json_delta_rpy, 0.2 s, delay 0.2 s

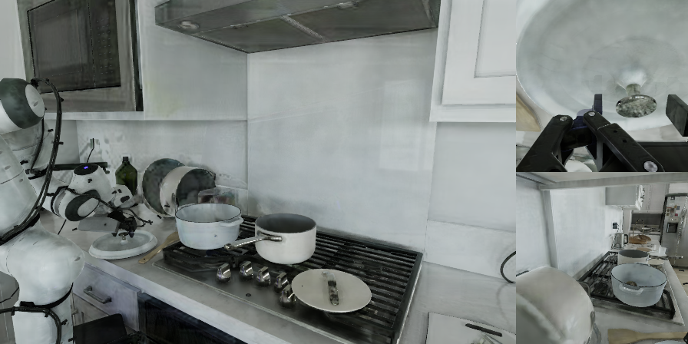R 244 414 48, 33 42 -85, -78 63 0, 63. Camera 72 -816 489, 53 83 -17, 84 -54 0

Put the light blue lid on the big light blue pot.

{"arm": {"position": {"x": 0.0, "y": 0.1, "z": 0.4}, "rotation": {"roll": 0.2, "pitch": -0.3, "yaw": -0.1}, "grip": 0.09}}
